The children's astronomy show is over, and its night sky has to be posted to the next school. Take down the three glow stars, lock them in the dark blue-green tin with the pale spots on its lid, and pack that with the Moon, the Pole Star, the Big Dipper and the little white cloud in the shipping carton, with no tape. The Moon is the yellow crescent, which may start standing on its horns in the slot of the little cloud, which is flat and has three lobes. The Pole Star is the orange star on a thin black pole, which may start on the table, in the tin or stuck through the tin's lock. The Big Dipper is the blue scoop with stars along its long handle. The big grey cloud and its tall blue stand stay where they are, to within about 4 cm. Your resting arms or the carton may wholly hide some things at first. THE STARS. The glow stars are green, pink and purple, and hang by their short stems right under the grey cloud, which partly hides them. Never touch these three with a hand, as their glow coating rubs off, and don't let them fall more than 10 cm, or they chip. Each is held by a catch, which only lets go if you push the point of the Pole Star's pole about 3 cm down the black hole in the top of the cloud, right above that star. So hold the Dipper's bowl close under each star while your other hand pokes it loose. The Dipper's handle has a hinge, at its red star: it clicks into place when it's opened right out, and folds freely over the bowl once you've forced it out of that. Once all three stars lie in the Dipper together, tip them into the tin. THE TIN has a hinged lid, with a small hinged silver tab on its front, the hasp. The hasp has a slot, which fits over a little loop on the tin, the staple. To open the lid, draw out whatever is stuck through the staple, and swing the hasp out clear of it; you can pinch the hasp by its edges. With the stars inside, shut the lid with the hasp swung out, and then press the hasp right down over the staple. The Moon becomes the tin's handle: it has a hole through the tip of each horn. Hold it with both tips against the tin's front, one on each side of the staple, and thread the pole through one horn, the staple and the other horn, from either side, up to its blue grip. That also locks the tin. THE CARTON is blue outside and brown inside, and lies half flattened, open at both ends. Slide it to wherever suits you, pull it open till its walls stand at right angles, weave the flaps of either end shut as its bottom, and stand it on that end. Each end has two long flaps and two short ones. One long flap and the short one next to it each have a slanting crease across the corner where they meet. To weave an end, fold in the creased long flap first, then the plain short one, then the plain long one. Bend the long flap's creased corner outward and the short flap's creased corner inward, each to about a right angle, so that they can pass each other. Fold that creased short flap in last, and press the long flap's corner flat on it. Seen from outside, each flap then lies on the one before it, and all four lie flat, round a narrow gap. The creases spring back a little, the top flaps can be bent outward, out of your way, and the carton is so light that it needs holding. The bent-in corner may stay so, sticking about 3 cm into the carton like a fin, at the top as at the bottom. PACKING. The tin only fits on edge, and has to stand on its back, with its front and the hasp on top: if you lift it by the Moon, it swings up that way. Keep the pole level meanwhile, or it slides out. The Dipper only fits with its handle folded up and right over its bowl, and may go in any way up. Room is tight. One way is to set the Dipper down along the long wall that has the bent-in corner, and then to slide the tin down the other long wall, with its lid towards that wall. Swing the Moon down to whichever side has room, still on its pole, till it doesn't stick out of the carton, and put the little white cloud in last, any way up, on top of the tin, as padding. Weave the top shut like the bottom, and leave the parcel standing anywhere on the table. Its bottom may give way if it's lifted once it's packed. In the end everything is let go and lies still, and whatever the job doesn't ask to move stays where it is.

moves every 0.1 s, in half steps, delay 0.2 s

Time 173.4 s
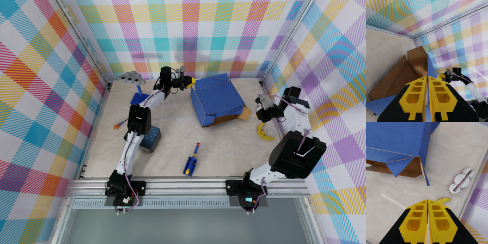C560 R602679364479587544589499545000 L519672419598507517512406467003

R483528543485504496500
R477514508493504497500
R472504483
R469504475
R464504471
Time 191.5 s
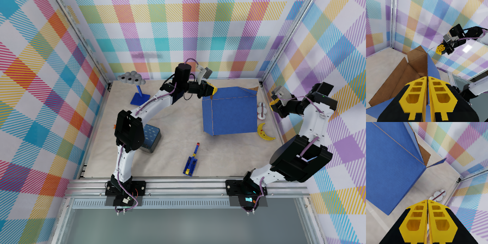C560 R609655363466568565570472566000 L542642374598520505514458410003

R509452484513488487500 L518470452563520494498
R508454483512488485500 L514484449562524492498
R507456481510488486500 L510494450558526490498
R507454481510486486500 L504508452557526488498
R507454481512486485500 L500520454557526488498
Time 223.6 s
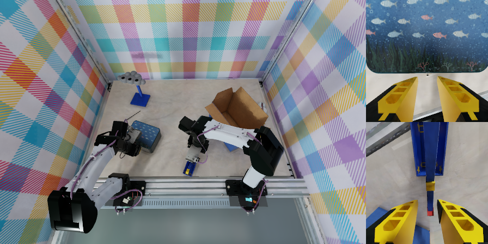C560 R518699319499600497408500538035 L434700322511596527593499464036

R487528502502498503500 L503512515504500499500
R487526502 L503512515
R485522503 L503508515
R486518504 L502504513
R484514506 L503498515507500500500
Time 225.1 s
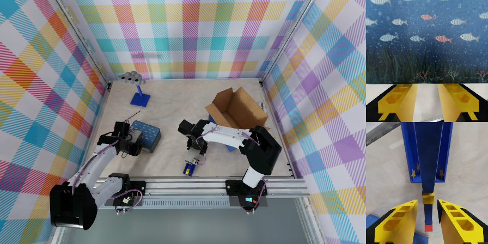C560 R517704319498600498407499537035 L434703324511595528593500465036

R502500499499502498464 L499500498498500501464
R502500499499502498486 L499500498498500501485
R502500499499502498489 L499500498498502501485
R502500499499500498489 L499500498498502501485
R502500499499500498489
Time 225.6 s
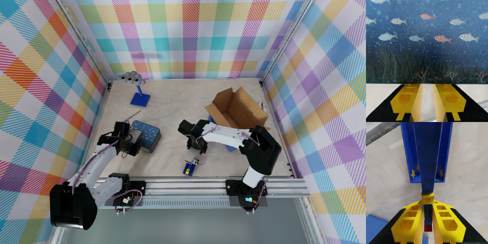C560 R517704319498600498407499537011 L434703324511595528594500465016

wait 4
R509470492495502496490
R515442487493502493490
R521414481491504489490
R516418484494504494490
R513410487495514503490
R511402488496524512490
R504396492499528520490
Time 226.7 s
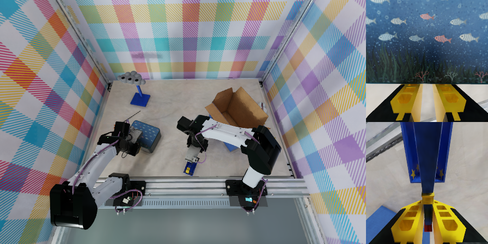C560 R518696318503600494408505538011 L434703324511595528593500464016

R501392494500538529490
R507400496498546533490
R510404493496552534490
R509404492496552537490
R508404490496552537490
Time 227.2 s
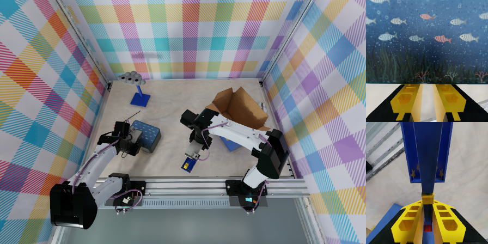C560 R520683318494600494417498556012 L434703324511595528593500464016

R508402490496554537490
R508402490494554538490
R508402490495554539490
R510404493497552538490
R510404493498552540490
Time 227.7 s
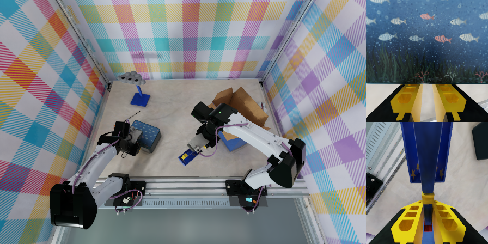C560 R524671317479598496440490579012 L434703324511595528593500464016

R515406497500550539490 L498498504502494499490
R520408501500550539490 L497498507502488499490
R531412510501548538490 L520496515508478497490
R540418517503548537490 L544496523511466495490
R551426526503546534490 L563496525514464493490
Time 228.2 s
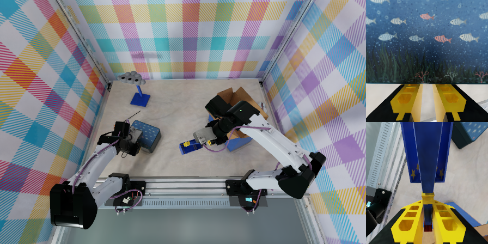C560 R530660318466594503469486594012 L435703324510596528594500465016

R557432531504542531490 L566496530518462491490
R541440525506530527490 L546496529516464492490
R539444526510528525490 L546496532516464492490
R543444529514530524490 L550496531516466492490
R542444530516528523490 L549496530515470490490
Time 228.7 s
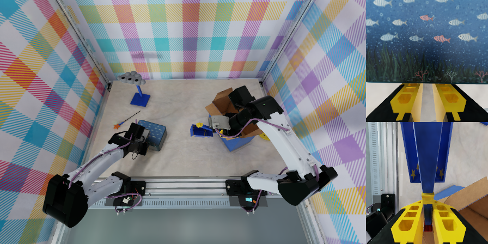C560 R542656325462592510497488599012 L445703325507594533597502474016

R548442535517534522490 L558494529517470489490
R549440537516536523490 L564496527517468489490
R548438540516542523490 L578496527517468489490
R543442539516544523490 L581496527515468487490
R532446536513546523490 L581496527515466487490
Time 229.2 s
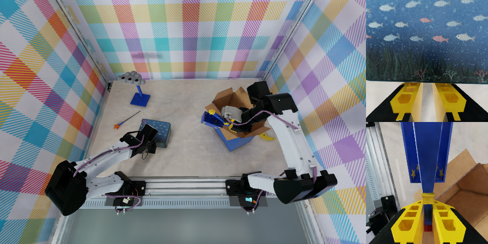C560 R555653331461590519523489597012 L456703328502591540599505484016

R527450537513550523490 L579498529515466487490
R524448539512552521490 L581498527517466486490
R522446540513552520490 L580498526517466486490
R524444547516554520490 L579498524517466489490
R528444549517556518490 L579498524517466489490
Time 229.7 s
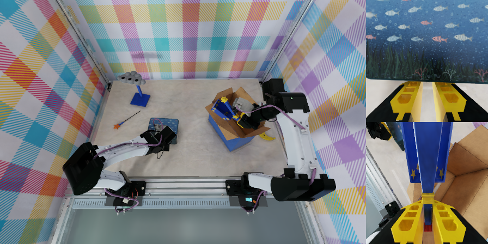C560 R563650335463589528552495585012 L470703332496588547600506497016

R530446552518558517490 L575498522515468490490
R531446554521554513490 L564498517513470491490
R528448549523546509490 L548498514509474492490
R526448545523536506490 L538500510507478493490
R522450543526528502490 L533500509507482493490
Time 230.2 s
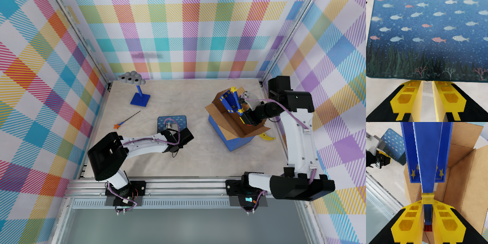C560 R568647339467588535578504563012 L486703337490583554599506511016

R521450542526524502490 L532500508507484493490
R518452538527520501490 L529500507506486491490
R518452538527518501490 L526500507506488491490
R517450537529516500490 L524500508506490491490
R517450537529514500490 L526500507506490491490
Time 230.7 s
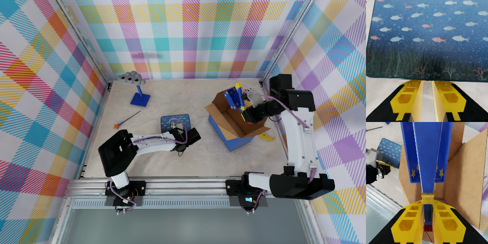C560 R569647341470588537584506553012 L491703338487583555599505515016

R517450539529514500490 L529500507506490491490
R516450538529512500490 L526500507506490491490
R515452536528510498490 L521500505504492492490
R513452534529508497490 L515500504504492492490
R512452533529506497490 L514500503504492492490
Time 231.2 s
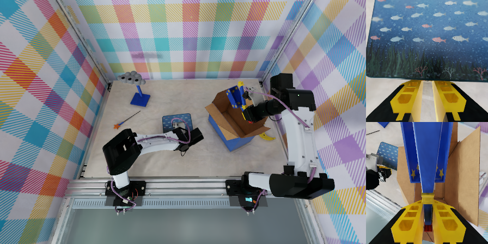C560 R570646342471588538587507549012 L493703339486582556599505516016

R511452531529506497490 L513500501504492492490
R511452531529506497490 L514500503504492492490
R510456529528504498490 L511500502503494491490
R507466522523504499490 L509500503502494492490
R503474512516502499490 L508500502500496493490
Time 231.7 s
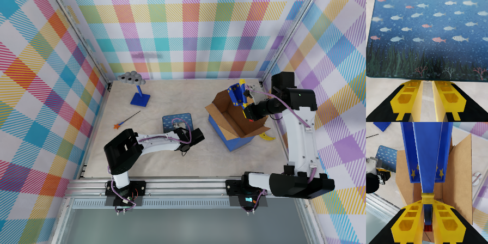C560 R571644344473586543588504547012 L494703339486581557598505518016

R499482506512500499490 L508500502501498494490
R499492503 L507502500
L507502500
L507502500
R499504498 L507502500
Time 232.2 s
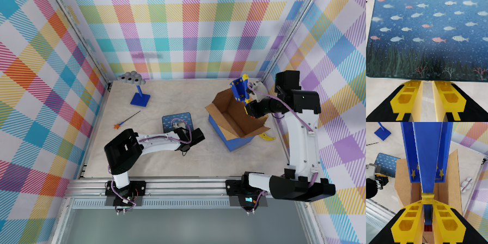C560 R572640346474582550589500546012 L494703339486581557598503520016

R499504498 L507502500
R499504498 L504502499
R499504498 L504502499
R499504498 L503502501
R499504498 L503502501
R499504498
R499504498
R499504498
R499504498
R499504498
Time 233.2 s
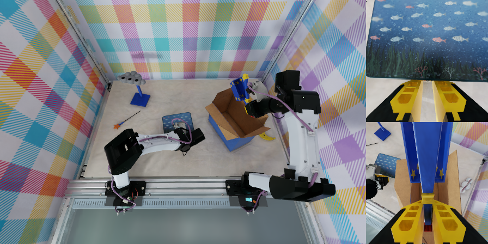C560 R572640346474582551589500546012 L495703339487581557598502520016

R499504498
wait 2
L499504498
R498534494482502495490 L499504498497500499514
R497564488467502491490 L498504497498500501513
R499566488467504491490 L496502498498500501511
R497586485457504490490 L480496499501498509500
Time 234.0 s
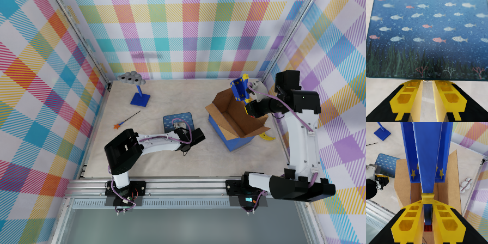C560 R572641346475583550589499546012 L497703339489581557598499520023

R496592483452506489490 L477492501505496511500
R490602485449502489490 L479482487515498512500
R488610486450502490490 L480472475524500515500
R489610488457500493490 L485468460530506516500
R490604492463500496490 L485460457534506515500
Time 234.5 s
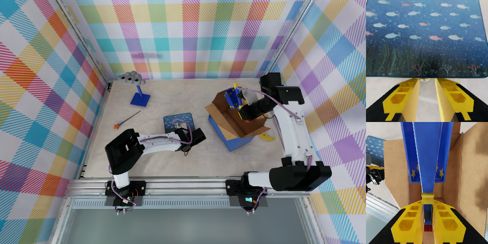C560 R569657346479594527588506546012 L499704337491581558598497519028

R493572500476500497490 L480456477529502512500
R492572506480500499490 L476454497523498506500
R491578504481500501490 L474460508516496506500
R493568500483500500490 L471464510513496506500
R489576498479498502490 L472468509512498507500
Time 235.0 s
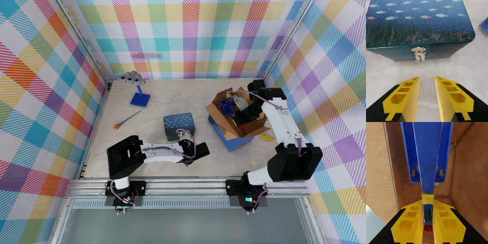C560 R568671345480597513588513546012 L501704330492575565599499513028

R486580500481498503490 L472468509512498507500
R483590500478498503490 L472466509512498507500
R482590498476498504490 L473466511512498507500
R482562498483498504490 L473466511513498508500
R483552497486498504490 L476472511510498508500
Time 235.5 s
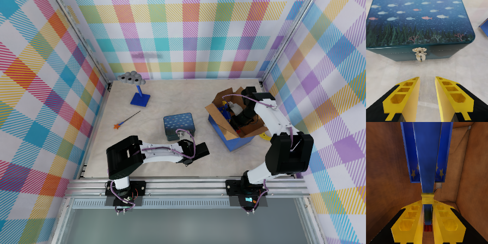C560 R567685345480598503588517545012 L501703330492575566599499513028

R484546494486498504490 L480482509508498509500
R483548490483500504490 L481496503504498509500
R486548486483500504490 L484502501501500509500
R484540484484500506490 L490502499499500506500
R487536485486500504490 L496502501
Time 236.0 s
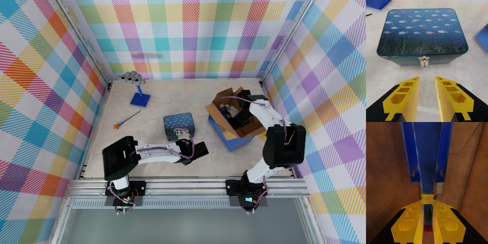C560 R566694348480598500587518545012 L499699331491571570599499514028

R486532483486500504490 L500500500
R488532479483500504490
R487532477483500504490
R487534473482500505490
R488530472483500504490
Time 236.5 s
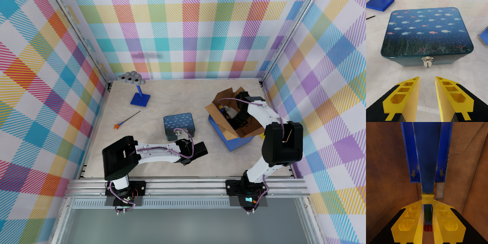C560 R566698348480598499587518545012 L498699331489571570599501514028

R488524475483500504490
R489518476486500504490
R488516479486500504490
R487516477486498504490
R489516476485498503490
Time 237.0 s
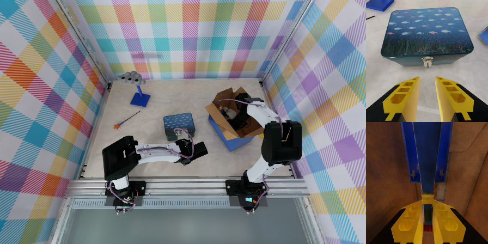C560 R566699348480598498587519545012 L498699331489571570599501514028

R490514478485500503490
R494508480488500503490
R498504482491500501490
R500500486493500500490
R501500487
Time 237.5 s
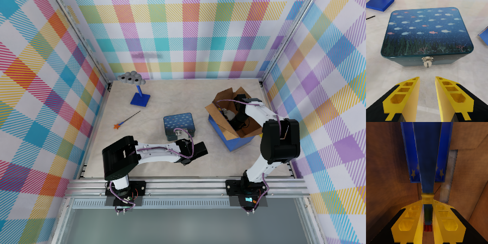C560 R564701347478597494587522544012 L498699331489571570599501514028

R500498493
R501498494
R501498494
R501498494
R501500494
R501500494
R501498494
R502498496
R502498496
R502498496
R502500496
hold
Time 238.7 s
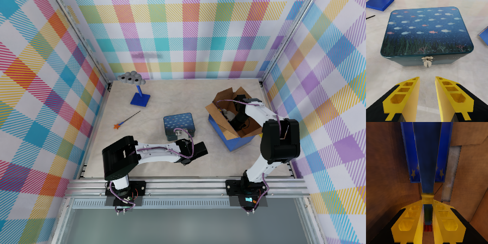C560 R564701345478597492587523544012 L498699331490571570599501514028

hold
R503500493497500499515 L501500509500498500483
R502498489494500499515 L500502517500494500483
R506470484497500499513 L498502523500492500491
R510442493506502498500 L498506526500492500500
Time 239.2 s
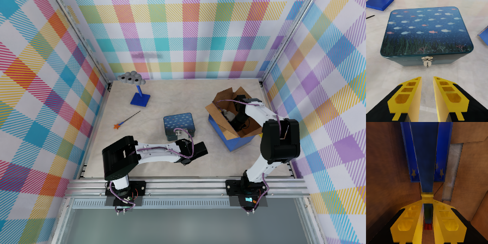C560 R564701343478597489587525543025 L498699332490571570599500514012

R509430503513502498500 L496514519499494503500
R513406515525502498500 L496522515499496506500
R514398522531502496500 L499528513
R516410523529502497500 L501530512
R518410524530504494500 L501534512
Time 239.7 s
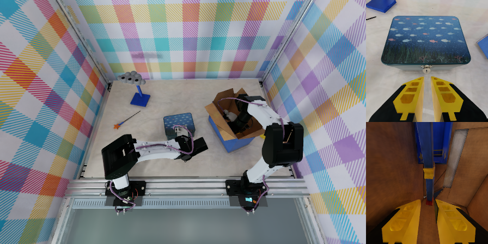C560 R565693338478597486587526542025 L498697335489571570598498518012

R523408523533504492500 L499534513
R524416525533504492500 L499532513
R525408529539504493500 L499532513
R525404534542506494500 L497534514497502507500
R525410537540504495500 L496534512497502507500
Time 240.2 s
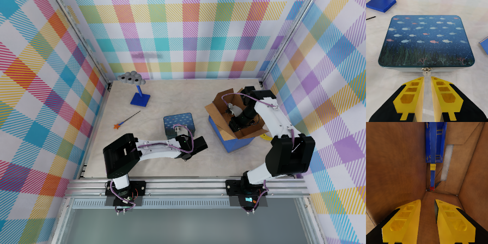C560 R565676338479598497587520544025 L498698337488571570598498518012

R524404539548504497500 L494536513497500507500
R523400542554504498500 L494538513497500507500
R521410542552504499500 L493538512497500507500
R520410547556502501500 L492540510497500507500
R518418548555502504500 L493540507497500507500
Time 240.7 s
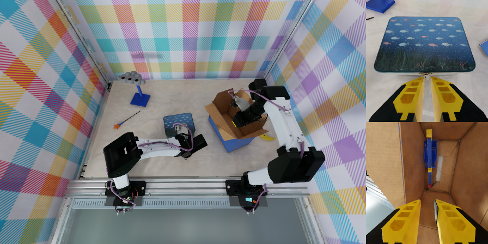C560 R567662340479597514588513545025 L498699339489571570598498518012

R515420550554500505500 L490542507497500507500
R509426552552500506500 L489544505496500508500
R507426553552498506500 L487542502496500508500
R507430553551500504500 L486542500497498509500
R510430554551500504500 L484542498497498509500
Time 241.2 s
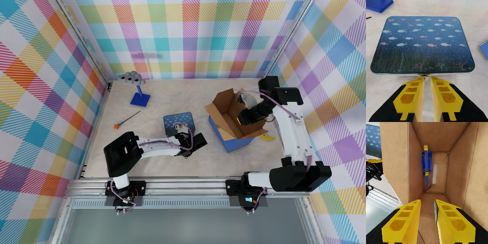C560 R569655340477594524589510544025 L498699340490571570598497518012

R508430555550500503500 L484542498495498511500
R508430555550500503500 L484540498497498509500
R508430555552498501500 L484534498497498509500
R510428554552500501500 L490520499
R510432554549500501500 L497504502
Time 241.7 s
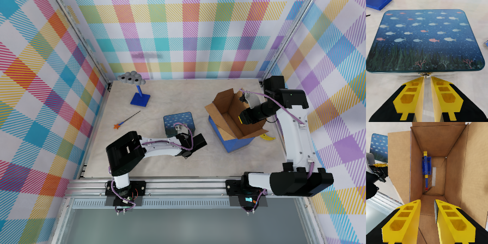C560 R570652340475592531589509544025 L497704340487571569598501518012

R509438552545498499500
R507444553542498498500
R507444553540498499500
R506444552540498499500
R506444552540498499500
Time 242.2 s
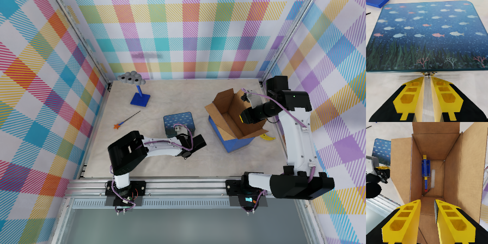C560 R570650340475590535590508544025 L496705340486572568598501518012

R506450549538498499500
R505460543531500499500
R503472537523500499500
R502482532516500499500
R502488525512500499500
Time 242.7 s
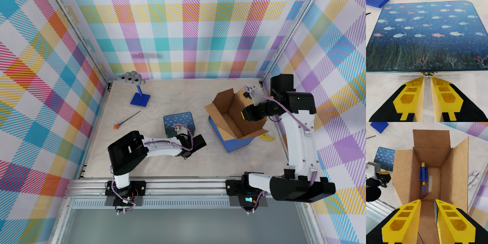C560 R571645343475586545589503545025 L496705340486572568598501518012

R501492516509500499500
R501498509
R501500504
hold
R501506497
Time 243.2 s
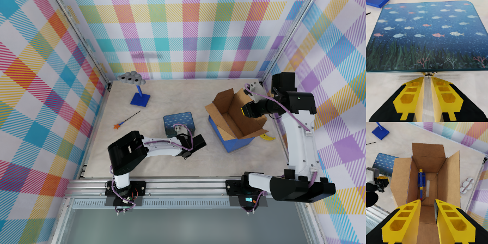C560 R571643347475582551589499545025 L496705340486572568598501518012

R501506497
R501506497
R501506497
R501506497
R501506497
R501504497
R501506497
R531504496501502502528 L492490474501506497540
R560502496507504503528 L482480447501512497540
R568500498508502504514 L479472437502516496530
R564498495509500503500 L470464448503524491509
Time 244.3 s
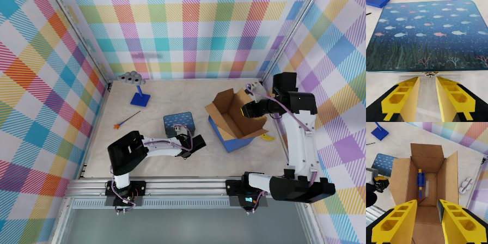C560 R576643347477582553591499542053 L493706338485572568598504518051

R559496499509500503500 L451472463505530489505
R568498500508504504500 L431484469504536492500
R542502501505500504500 L466486485502528492500
R544504504506500506500 L478486496501530490500
R553504508504502507500 L474490501499532488500
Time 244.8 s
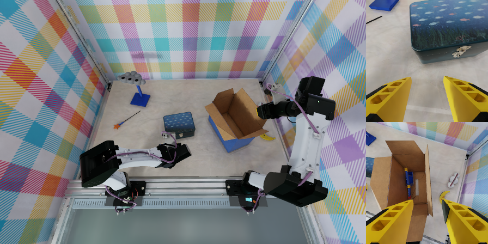C560 R591642346481579559594497534053 L480702329494570571600504505060

R572506510506508508500 L445496496496536491500
R554504512504504507500 L469492497498532489500
R552498513508504504500 L482488509498534489500
R561492515511504502500 L480492521499536491500
R582490515513510501500 L458494531499536491500
